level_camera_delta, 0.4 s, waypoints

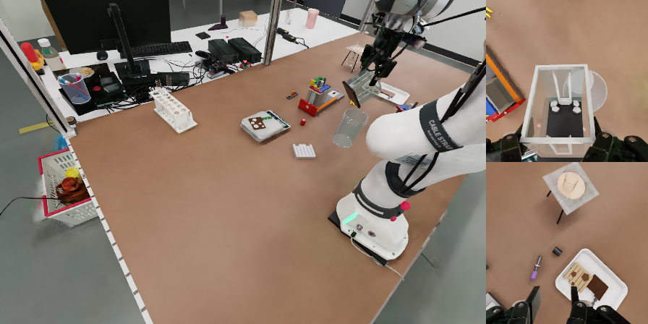R 718 362 1241, 22 93 28, 97 -22 -1, 39. L 497 393 795, -2 100 -1, 23 -1 -97, 67. Camera 672, 6 75 66, 100 -8 0

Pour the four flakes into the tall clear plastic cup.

R500500500500500500501 L453518459500502505460
